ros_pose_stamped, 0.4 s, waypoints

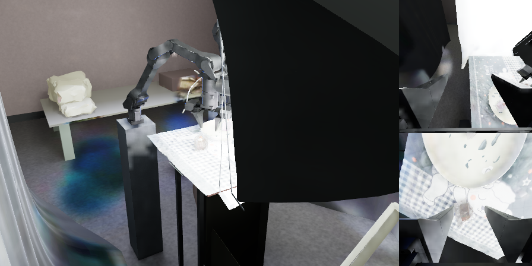R 386 -86 81, -3 -1 -100, 83 55 -3, 58. L 355 250 295, 79 -1 -61, -1 -100 2, 86. Camera 1393 -681 570, -80 44 -40, 48 88 0
right_pose: {position: {x: 0.3861, y: -0.0864, z: 0.0806}, orientation: {x: -0.473, y: -0.881, z: 0.013, w: 0.012}}
right_gripper: {position: 0.0578}
left_pose: {position: {x: 0.3550, y: 0.2498, z: 0.2950}, orientation: {x: 0.898, y: 0.001, z: 0.440, w: 0.009}}
left_gripper: {position: 0.0860}

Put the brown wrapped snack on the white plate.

right_pose: {position: {x: 0.3978, y: -0.1211, z: 0.0802}, orientation: {x: -0.466, y: -0.885, z: 0.014, w: 0.012}}
right_gripper: {position: 0.0575}
left_pose: {position: {x: 0.3550, y: 0.2498, z: 0.2951}, orientation: {x: 0.898, y: 0.002, z: 0.441, w: 0.009}}
